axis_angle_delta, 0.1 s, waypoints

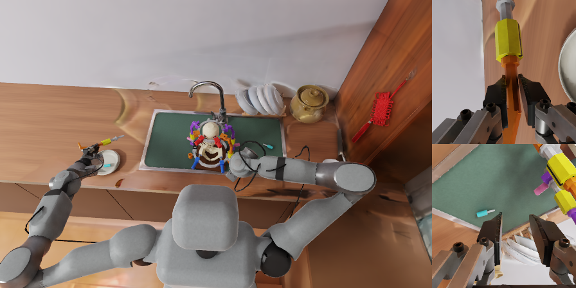R 448 -137 190, 61 -11 -79, 49 83 26, 31. L 486 602 155, 89 9 -45, -44 -11 -89, 13. Camera -163 -35 1227, 55 3 -84, 6 -100 0

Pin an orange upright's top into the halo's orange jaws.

right position: 3.5 -7.8 -3.0; rotation: 0.57 0.34 -0.75 37.1
left position: 0.7 -11.0 4.0; rotation: 0.70 -0.30 -0.64 37.2; gripper: 0.0
